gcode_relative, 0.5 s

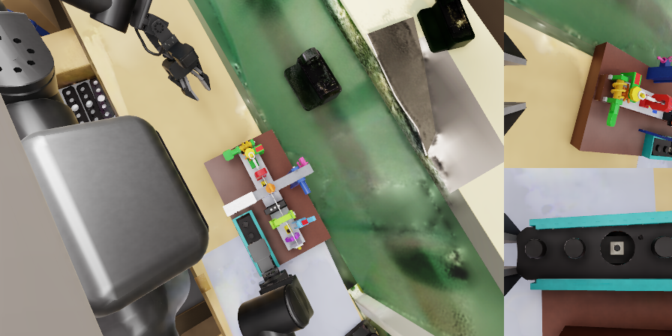R 170 -245 63, 0 -5 -100, 100 -4 0, 25. L 239 334 151, 17 -59 -79, -96 -27 0, 38. Camera 192 -67 973, 8 16 -98, 88 -48 0

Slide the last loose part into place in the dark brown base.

T1 G91 G1 X0.4 Y5.1 Z0.0 A0.0 B0.0 C0.0 S24.4
T2 G91 G1 X0.0 Y0.0 Z0.0 A0.0 B0.0 C0.0 S37.9
